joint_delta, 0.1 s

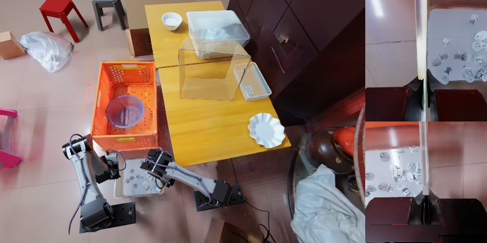R joints 56 185 70 50 28 57, 224 0 -365, 60 4 -80, -10 -99 -12, 4. L joints 18 183 61 50 13 18, 235 282 -365, 34 -11 -93, -4 -99 11, 4. Camera 2 -6 844, 41 -14 -90, -16 -98 8

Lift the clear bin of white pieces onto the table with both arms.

R509467491478535492496 L502472487508508526496
